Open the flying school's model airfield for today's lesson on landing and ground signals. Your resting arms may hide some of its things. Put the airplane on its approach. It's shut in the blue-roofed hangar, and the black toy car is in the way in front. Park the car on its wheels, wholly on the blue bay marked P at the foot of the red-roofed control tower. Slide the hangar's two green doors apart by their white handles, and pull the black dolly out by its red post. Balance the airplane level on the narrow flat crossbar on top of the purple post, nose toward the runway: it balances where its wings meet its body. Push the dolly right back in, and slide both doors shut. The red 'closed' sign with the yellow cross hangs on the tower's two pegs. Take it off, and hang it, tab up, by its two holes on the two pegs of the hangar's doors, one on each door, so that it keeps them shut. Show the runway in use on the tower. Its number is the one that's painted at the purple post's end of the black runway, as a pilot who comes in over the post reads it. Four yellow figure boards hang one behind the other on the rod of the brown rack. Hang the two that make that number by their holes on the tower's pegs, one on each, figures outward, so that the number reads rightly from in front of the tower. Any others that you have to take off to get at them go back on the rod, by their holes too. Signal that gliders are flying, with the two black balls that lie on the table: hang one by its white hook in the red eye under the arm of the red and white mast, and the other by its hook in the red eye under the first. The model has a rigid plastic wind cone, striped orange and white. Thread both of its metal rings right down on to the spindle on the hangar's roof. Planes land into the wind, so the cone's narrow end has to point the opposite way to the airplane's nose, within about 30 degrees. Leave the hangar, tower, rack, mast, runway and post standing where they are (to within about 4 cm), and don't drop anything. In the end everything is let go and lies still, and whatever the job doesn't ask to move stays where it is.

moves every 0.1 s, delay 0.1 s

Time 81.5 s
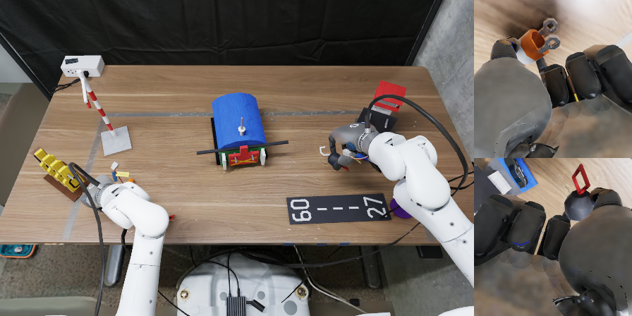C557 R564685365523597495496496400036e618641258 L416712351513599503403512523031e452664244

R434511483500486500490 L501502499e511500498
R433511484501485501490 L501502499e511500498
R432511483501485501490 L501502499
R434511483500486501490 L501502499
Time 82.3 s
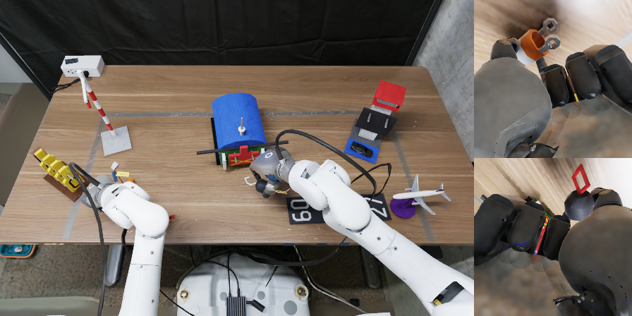C557 R514696349523597505533497406036e603652267 L416712351513599503403512523031e453664244

R451511487500489500490 L501502499
R469518493500493500490 L501502499
R480525496500495500490 L501502499
R494530499 L501502499
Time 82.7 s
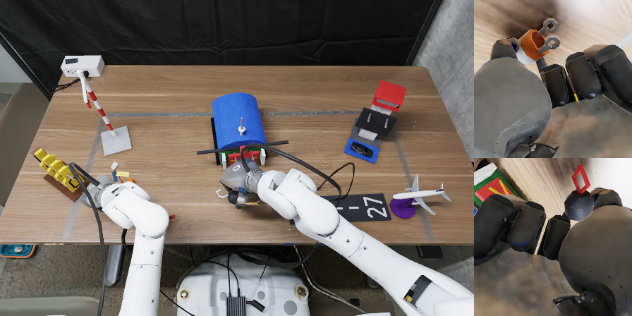C557 R500701345522597506543496410036e595655269 L416712351513599503403512523031e453664244

R498528500 L501502499
R501520500 L501502499
R501513499 L501502499
R500505500 L501502499
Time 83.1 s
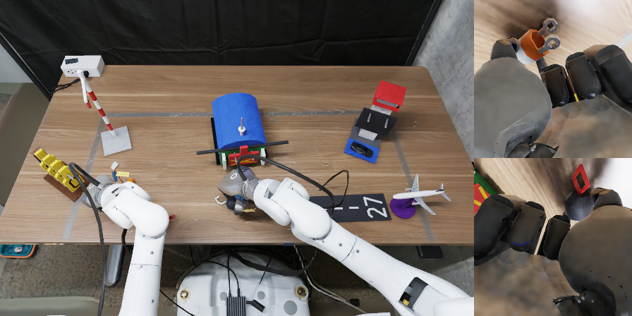C557 R499711345522597506544496410036e594656268 L416712351513599503403512523031e453664244

L501502499
L501502499
L501502499
L501502499
L501502499
L501502499
L501502499
R500500500500500500524 L501492499
R500500500500500500524 L501482499
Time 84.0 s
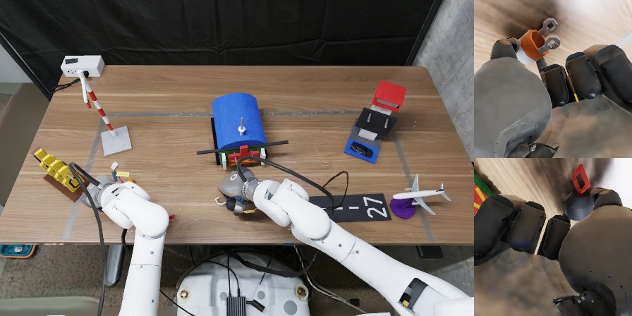C557 R499712345522597507544496410036e594656268 L417711350514599502403513522031e453664244

R500500500500500500518 L504472507502503500490
L508468516504505499490
L519464529507509497490
L527462538510513496490
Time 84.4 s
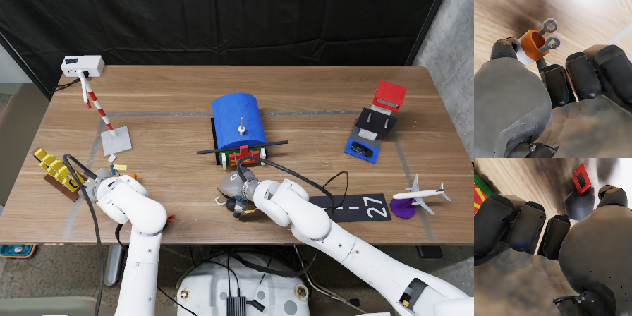C557 R499712345522597507544496410053e594656268 L420703353516599504405515528031e451664245

L534460543511516496490
L536458544510517497490e502499519
R498491499 L541458541509518498490e503499522
R496482499 L544458538509518498490
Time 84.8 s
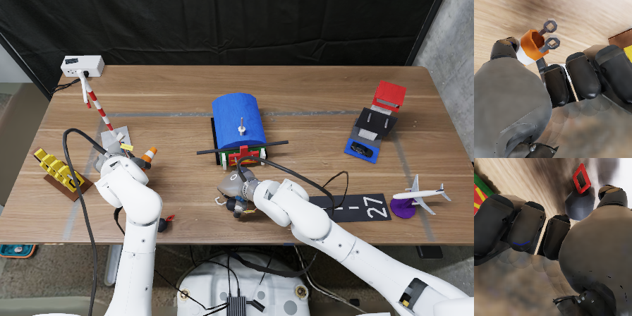C557 R499711345522597506544496410053e594656268 L435690368525596510415517550031e449664251

R496473500502500500500 L549460533507520500490
R499468502503500500500 L551460530506520501490
R513473504506498498500 L554461529505521501490
R526479507509496496500 L554462528505521502490
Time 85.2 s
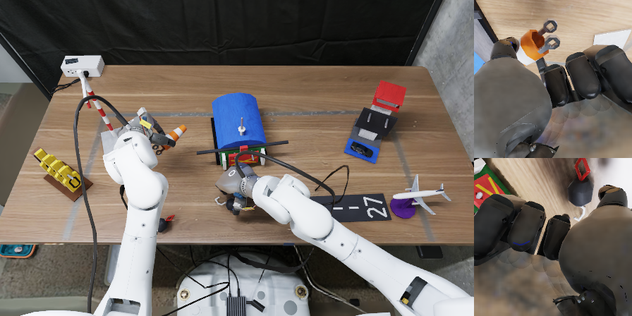C557 R499702344523597509545498411053e596655269 L455678380530595508433515573031e448662260

R544483509513494493500 L554462528506521502490
R553482509516493491500 L555461528506521502490
R561482509516492490494 L555461528506520502490
R560482508515491490494 L555461527506520502490
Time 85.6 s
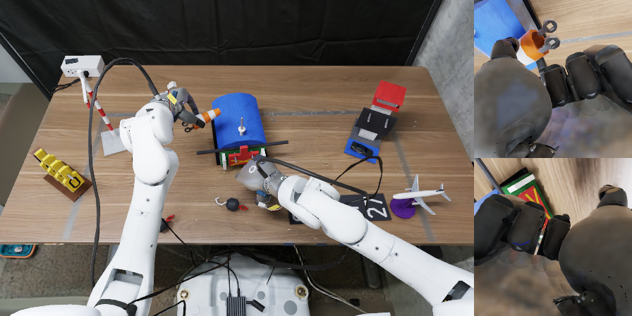C557 R516694349530591530553511416053e611646266 L477667389530595503457511590031e448659273

R563482509513489489495e548446482 L559465518503519503490e504480542
R562482509511487488500e543437484 L561469509502517505490e507478540
R564481510509485487500 L556477499501513507490
R563481510507483486500 L551483492500510507490
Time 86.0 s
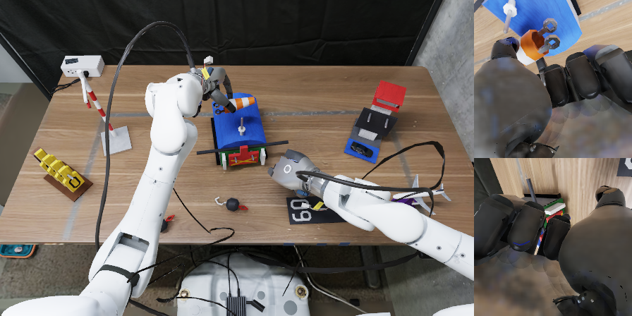C557 R540687353534579552569517429048e629624260 L499658394526597496479509597031e449652287

R564482511505482485500e515434489 L540490492500508505490
R563483511503481485500e504471479 L529493496501506503490
R558486507502483487494e501498476 L514501500501502502490e501496505
R561485509502485488494e501505479 L508506502e496499501
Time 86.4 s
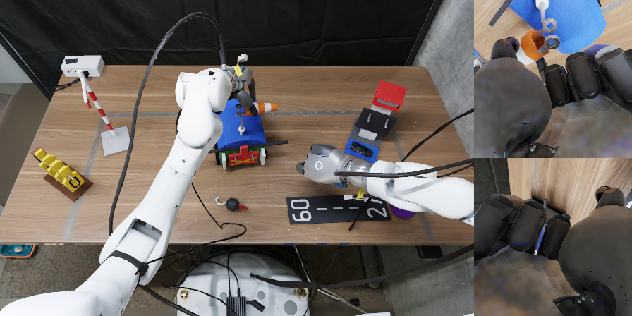C557 R558680357531569566586509450046e636602258 L512658390519598491487512598031e453649292

R548488508501491492500 L503502504503501501490
R527491507501496496500 L503495504503501500490
R509495503 L503492504
R504499501e499509498 L503492503
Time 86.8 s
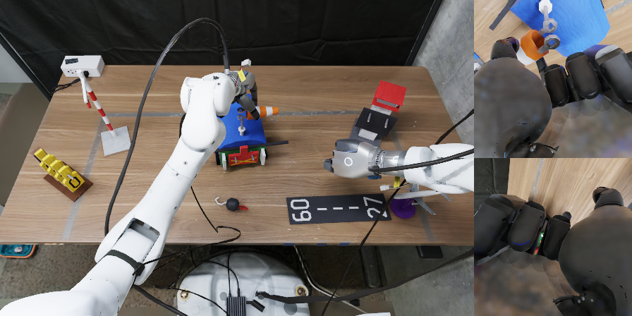C557 R573676360529564571592500462041e636603253 L513661390518598490487512598031e451649292

Re499509499 L503492503
R499499502 L503492504
R499498502 L502493503
L501495502
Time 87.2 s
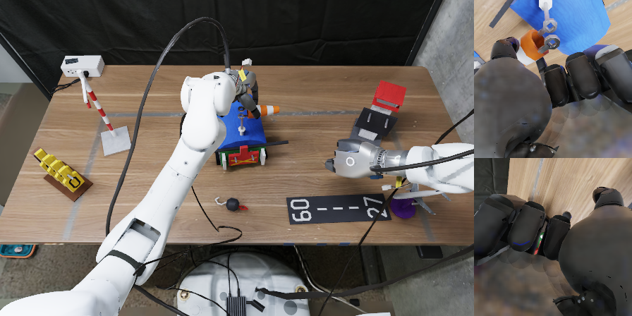C557 R574676360529564571592500462041e636605253 L514660391518598492488510599031e452649292

L500497501
L500498501
hold
hold
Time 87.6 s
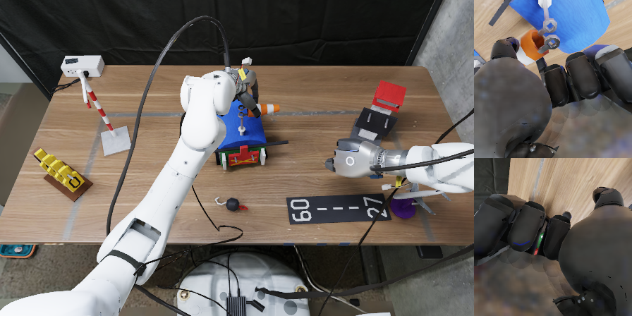C557 R574676360529564571592500462041e636605253 L514659391519598492488510599031e452649292

hold
L501502500
L501504499
L501507498
L502510497500501500490
L502512497e492501498
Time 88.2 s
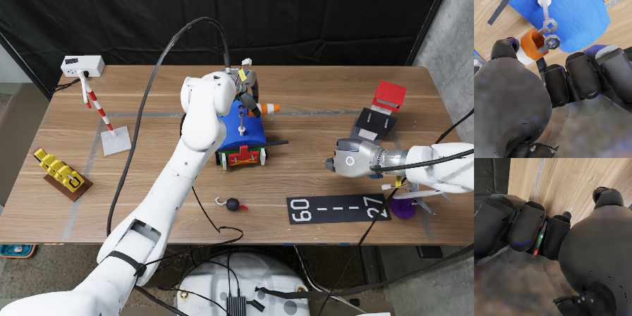C557 R574676360529564571592500462041e636605253 L514660391519598494488509599031e452649291

L501514496e491501499
L499514498
L500514499
L499515499
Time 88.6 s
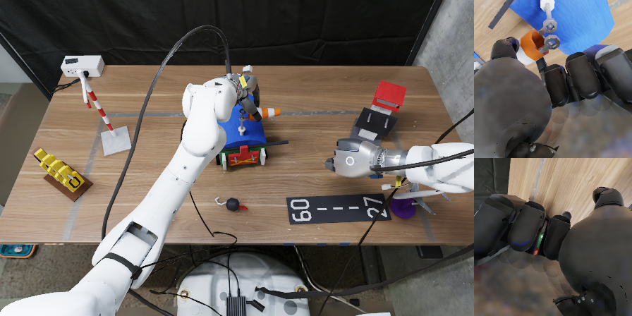C557 R574676360529564571592500462041e636605253 L515664391519598494489509599031e450650290

L499515498
L499512498
L499511498
L499512498e494500500
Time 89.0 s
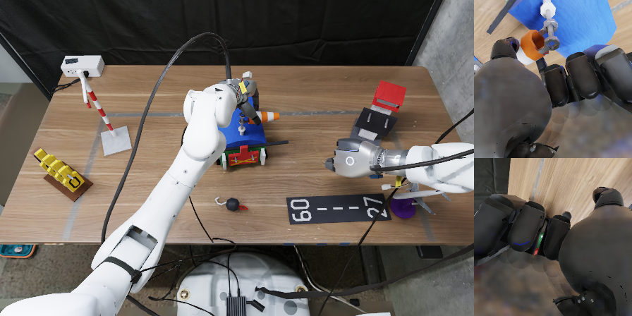C557 R574676360529564571592500462041e636605253 L514668391519598494489509599031e449651289

L500514498e493500499
L499514499
L500511499
L500509498
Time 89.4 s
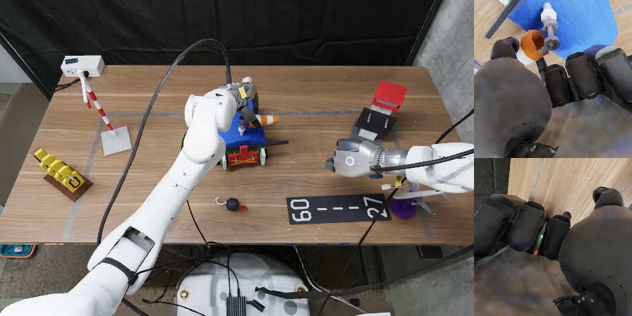C557 R574676360529564571592500462041e636605253 L514671391519598494489509599031e448651288

L500506498
L500504498
L499503498
L500503498
L500503498
L500503499
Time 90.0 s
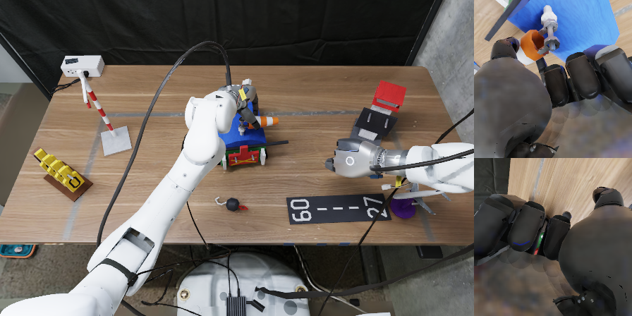C557 R574676360529564571592500462041e636605253 L514672391519598494489509599031e448651288

L499502499
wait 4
L500502500
L499503500
L499503500
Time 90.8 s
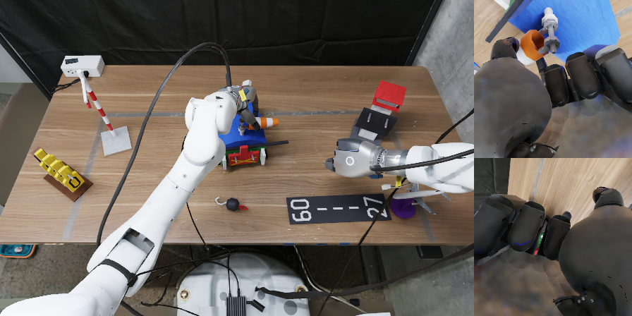C557 R574676360529564571592500462041e636605253 L514673391519598493489509599031e447652287

L499502500
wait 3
L500502500
L500501500499500500526
L500501500500500500526
L500500500500500500521
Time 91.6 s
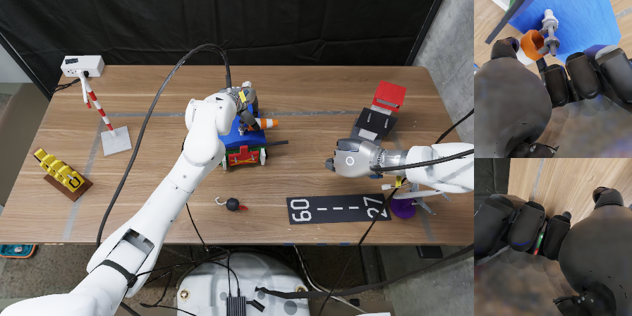C557 R574676360529564571592500462041e636605253 L514674390519598493489510599040e447652287

L501498501500500500505
L501498501
L501498501
L501498501
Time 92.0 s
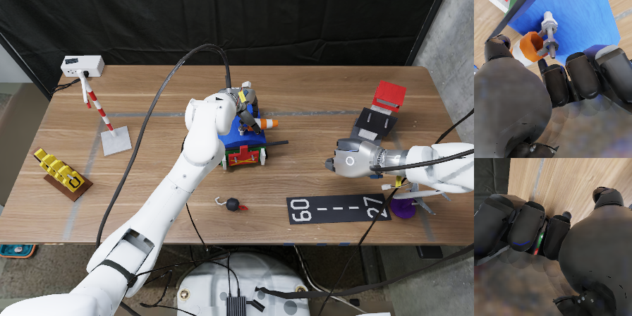C557 R574676360529564571592500462041e636605253 L514674390518598492489510599052e447651288

L499489501
L497479502
L492470503501500501500
L487467503502500502500
L474478499503498505500
